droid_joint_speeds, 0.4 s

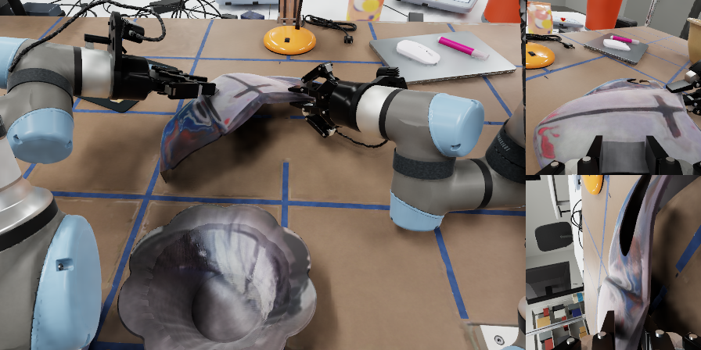R joints 99 -45 134 -245 -57 84, 507 -15 87, 67 65 -34, -33 -15 -93, 22. L joints -70 -117 -141 3 23 58, 511 158 101, 43 -82 -37, -82 -53 23, 38. Camera -68 11 481, 68 5 -73, 6 -100 -1

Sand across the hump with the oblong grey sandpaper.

[0.00, 0.00, 0.00, 0.00, 0.00, 0.00, 1.00, -0.12, -0.05, 0.08, 0.21, 0.10, -0.27, 1.00]
